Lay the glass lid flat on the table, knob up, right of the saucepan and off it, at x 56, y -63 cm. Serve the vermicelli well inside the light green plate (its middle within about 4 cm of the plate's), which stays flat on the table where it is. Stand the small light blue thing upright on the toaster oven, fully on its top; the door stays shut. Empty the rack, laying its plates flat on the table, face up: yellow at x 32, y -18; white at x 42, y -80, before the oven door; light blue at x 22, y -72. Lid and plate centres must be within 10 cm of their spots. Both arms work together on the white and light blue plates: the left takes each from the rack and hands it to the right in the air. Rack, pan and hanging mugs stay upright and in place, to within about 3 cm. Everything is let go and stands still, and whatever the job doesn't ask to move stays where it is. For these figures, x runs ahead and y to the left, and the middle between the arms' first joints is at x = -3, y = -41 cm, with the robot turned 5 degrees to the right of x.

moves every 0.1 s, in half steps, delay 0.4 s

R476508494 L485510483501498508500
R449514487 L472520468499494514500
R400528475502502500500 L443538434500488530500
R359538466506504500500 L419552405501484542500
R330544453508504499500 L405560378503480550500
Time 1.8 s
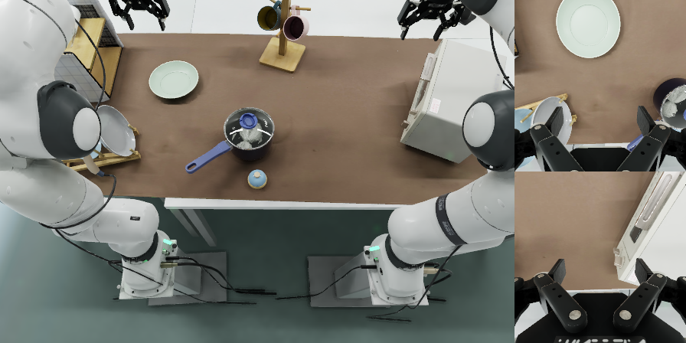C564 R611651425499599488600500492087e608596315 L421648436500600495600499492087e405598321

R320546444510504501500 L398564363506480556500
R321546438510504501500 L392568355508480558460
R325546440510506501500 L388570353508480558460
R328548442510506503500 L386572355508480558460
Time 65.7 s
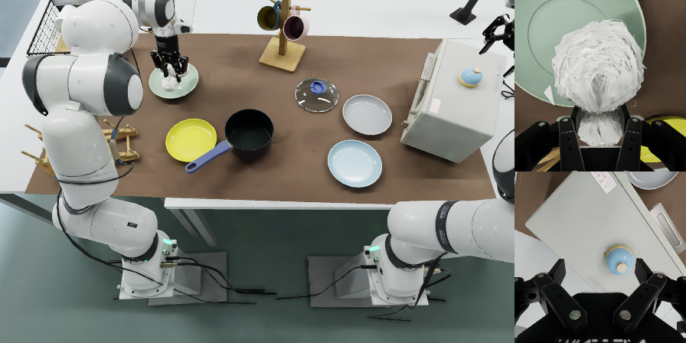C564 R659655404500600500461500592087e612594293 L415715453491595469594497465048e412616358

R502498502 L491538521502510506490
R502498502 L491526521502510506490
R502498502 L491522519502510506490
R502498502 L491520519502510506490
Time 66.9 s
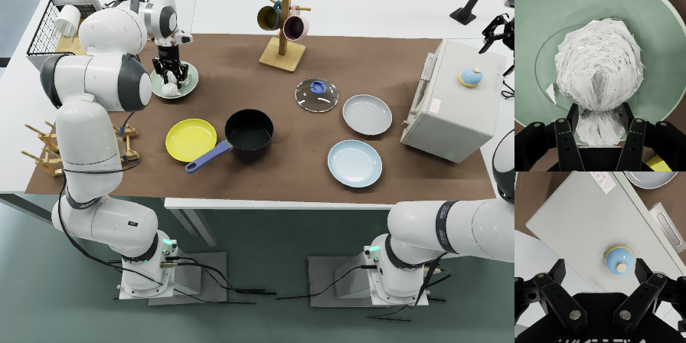C564 R659655404500600500461500592087e612594293 L414728456489594468593498463068e412622365

L493506509
L495506508
L496504506
L498502504
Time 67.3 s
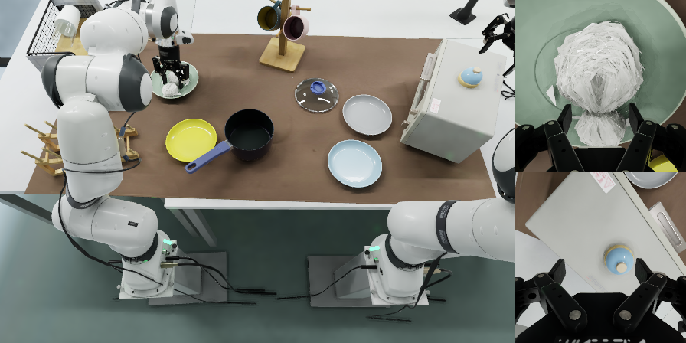C564 R659655404500600500462500592087e612594294 L414728457488594468593499463070e412623366

hold
hold
L498498496
L498498496
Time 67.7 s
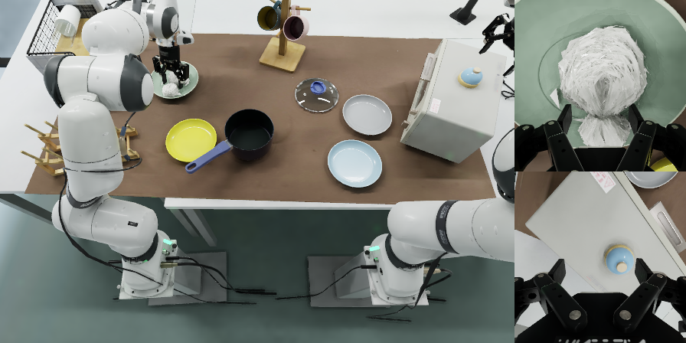C564 R659655404500600500462500592087e612594294 L413729458487594468592500462070e413624366

L500498496
L500498496
L502498496
L502498496
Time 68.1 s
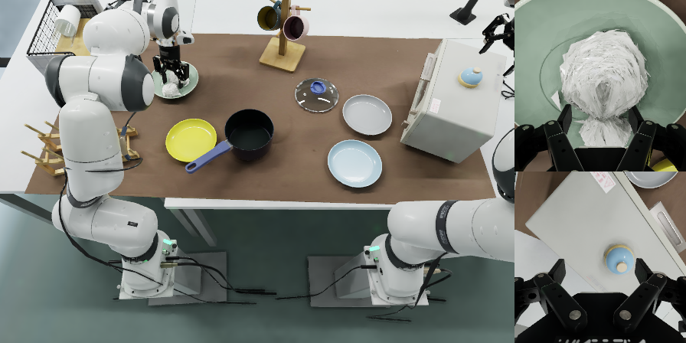C564 R659655404500600500462500592087e612594294 L413729458487594468592500462070e413624367

L500498496
L500498496
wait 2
L504476506
L507454514
L511410509
L512376503
L508370467
L501376434
L497408424
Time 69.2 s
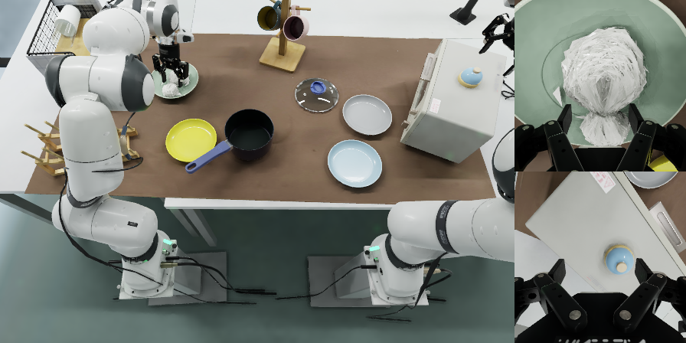C564 R659655404500600500462500592087e612594294 L413725459487594467592500462070e413623365

L495438422
L496472440
L497494460
L498508476
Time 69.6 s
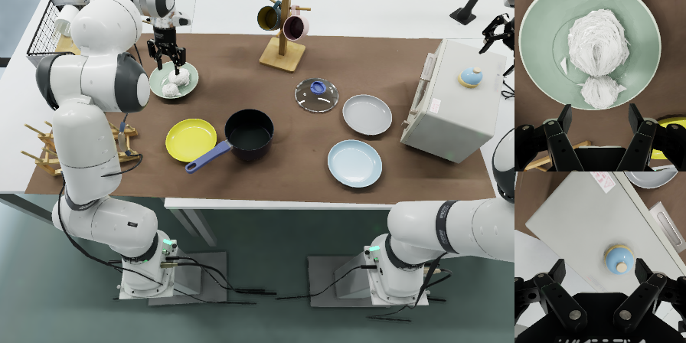C564 R659655404500600500462500592087e612594294 L414706455487594468592500461070e412618360

L499512488
L501510492
L502508496
L502504498
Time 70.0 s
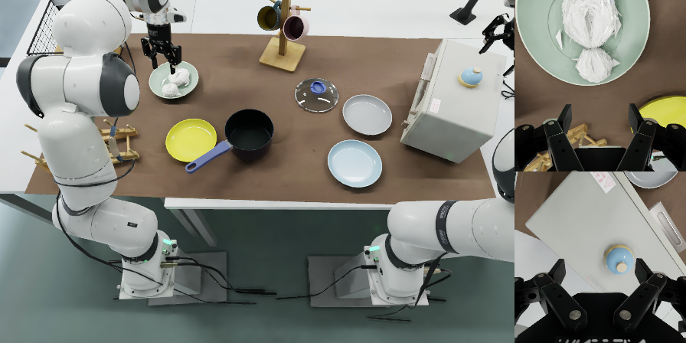C564 R659655404500600500462500592087e612594294 L414701448487594467592499461070e411612354

hold
L500498496
L500496496
hold
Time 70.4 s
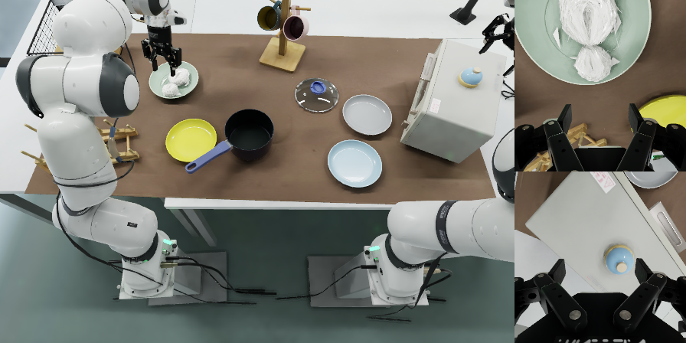C564 R659655404500600500462500592087e612594294 L414702448487594467592499461070e411612353

hold
hold
L502502502
L502502504
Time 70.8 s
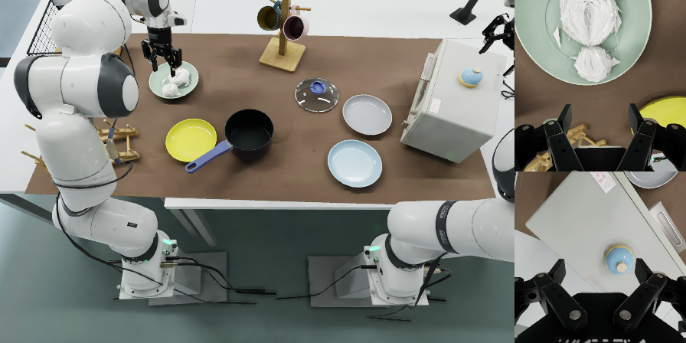C564 R659655404500600500462500592087e612594294 L414702447487594468592500462070e411611353

L502502504
L500502504
L500502504
L500502504
L500502504
L500502504
L498502504
L498502504
L498502504
L498502504
L498502504
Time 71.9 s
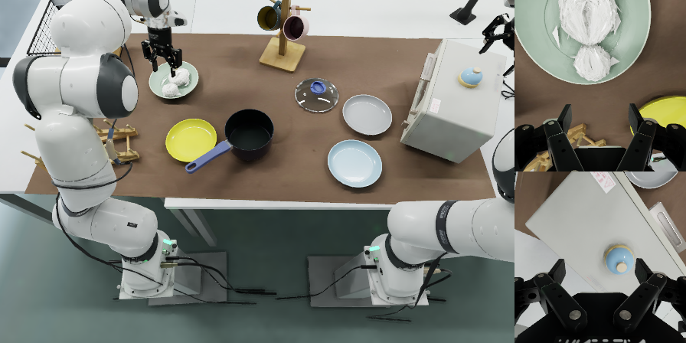C564 R659655404500600500461500592087e612594294 L414702447487594468592500462070e411611352

done
